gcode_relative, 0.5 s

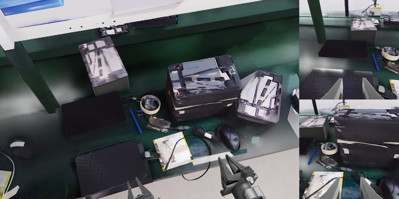R 599 -130 213, 98 7 -17, 7 -100 -1, 22. L 601 153 214, 98 14 -17, 14 -99 1, 23. Base. Camera 428 151 992, 48 -13 -87, -26 -97 0

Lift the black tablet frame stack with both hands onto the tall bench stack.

T1 G91 G1 X0.3 Y-0.1 Z-0.4 A-0.1 B0.0 C0.0 S23.6
T2 G91 G1 X0.1 Y-0.4 Z-0.2 A0.0 B0.0 C0.0 S24.3
M100 (base) 1.2 19.1 0.1
